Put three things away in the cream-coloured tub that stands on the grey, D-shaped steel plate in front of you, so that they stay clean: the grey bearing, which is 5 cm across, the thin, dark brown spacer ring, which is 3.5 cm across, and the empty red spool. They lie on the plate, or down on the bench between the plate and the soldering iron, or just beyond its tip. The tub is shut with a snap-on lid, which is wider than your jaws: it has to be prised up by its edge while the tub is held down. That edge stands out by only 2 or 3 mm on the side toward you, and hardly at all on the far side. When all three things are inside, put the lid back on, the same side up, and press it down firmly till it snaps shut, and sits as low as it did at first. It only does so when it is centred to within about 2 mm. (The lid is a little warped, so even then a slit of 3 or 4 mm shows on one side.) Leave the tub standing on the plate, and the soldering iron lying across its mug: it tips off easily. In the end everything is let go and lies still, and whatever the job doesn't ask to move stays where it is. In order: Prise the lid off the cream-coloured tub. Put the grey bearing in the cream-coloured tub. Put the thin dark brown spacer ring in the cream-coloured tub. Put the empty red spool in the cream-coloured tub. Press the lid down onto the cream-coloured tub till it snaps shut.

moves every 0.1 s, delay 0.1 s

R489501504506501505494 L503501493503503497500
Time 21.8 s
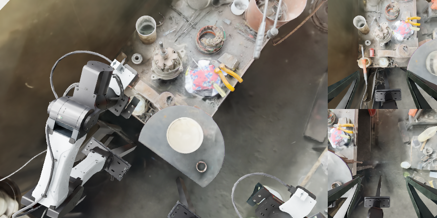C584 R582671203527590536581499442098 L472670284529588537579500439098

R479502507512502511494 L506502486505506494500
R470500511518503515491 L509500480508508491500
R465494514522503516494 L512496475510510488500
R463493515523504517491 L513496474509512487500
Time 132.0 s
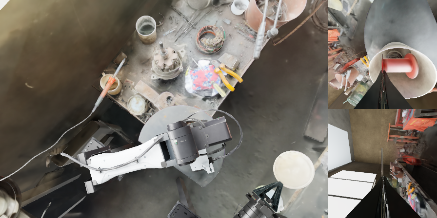C584 R588668212569492572512599499003 L528676250527596510408529473002

L499503498
L499503498
L500502499
hold
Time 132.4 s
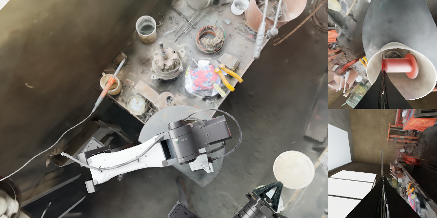C584 R588668212569492572512599499003 L528677250526596508408527473002

hold
hold
L500499500501500500514
L500499500501500500513
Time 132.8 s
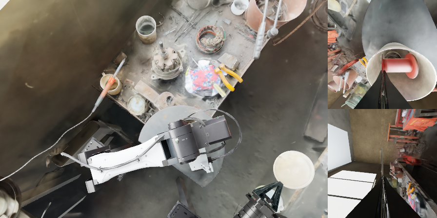C584 R588668212569492572512599499003 L528677249526596508408527473004

L500499500501500500509
hold
hold
hold
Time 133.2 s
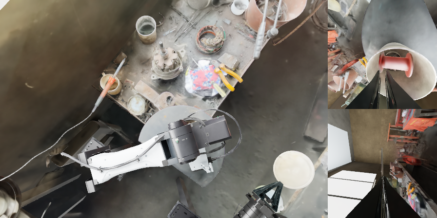C584 R588668212569492572512599499003 L528677249526596508408527473014

L499487499500496495500
L497474497499491490500
L496467496498487486500
L494461495497484483500
L494461494494481483500
L495465494491478484500
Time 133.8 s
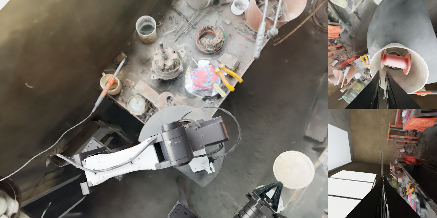C584 R588668212569492572512599499003 L527672249532594510413533463014

L496471494489476486500
L496474495488475487500
R487500508500495500498 L495475495488475487495
R474501516500489500498 L495474495488475487495
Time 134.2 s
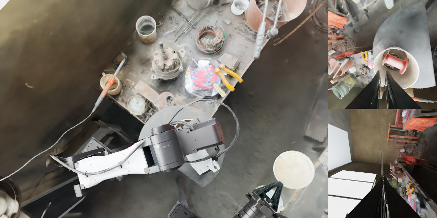C584 R587668212569492572512599499003 L527667248537592509427536442013

R475501514500490500498 L495477496491481488500
R472504515500489500498 L496478497490481488500
R468507519499487501498 L496479497490480488500
R474509516498489501498 L496482497491483490500
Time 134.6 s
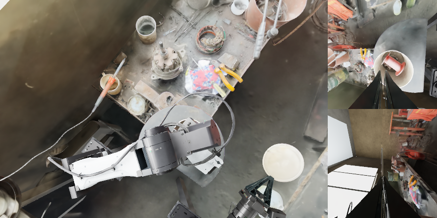C584 R579666217559490580513599503003 L526664247542590509442534426010

R473510515498489501498 L495484497491482490500
R469511517498487501498 L495485497490480490500
R474510513498489501498 L494487497491484492500
R472510512498489501498 L494487496490482493500
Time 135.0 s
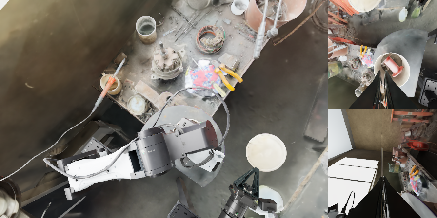C584 R569667223547491588512599504003 L526662247546588510458531415010

R466509514498486501498 L495488496490480493500
R459510514498484501498 L494488496488476493500
R458511513498484501498 L494487497488475493500
R457511510498483501498 L493487497488474494500
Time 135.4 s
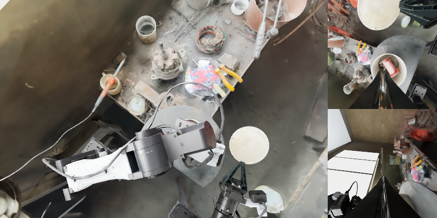C584 R558667228533490594512599506003 L526661247546588510477523405010

R458511508498484501498 L492486496489473494500
R457510505498484501498 L494485497489473493500
R456510504498483501498 L495487498490473493500
R471510502498489501498 L495488499493480494500
